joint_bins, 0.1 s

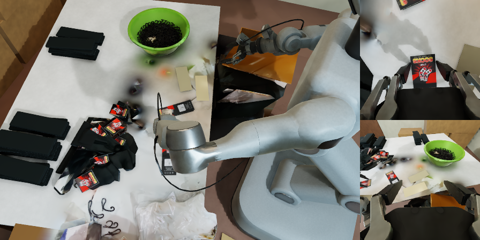R joints -89 40 23 137 55 -32 33, 419 -208 234, 80 13 -59, 17 -99 1, 100. L joints -26 -50 108 -85 -75 23 12, 466 212 9, 11 -19 -98, -87 -49 0, 65. Camera 151 695 1192, 24 -45 -86, -87 -49 1

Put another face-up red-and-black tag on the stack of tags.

128 128 128 128 128 128 128 255 120 132 128 120 128 135 129 147
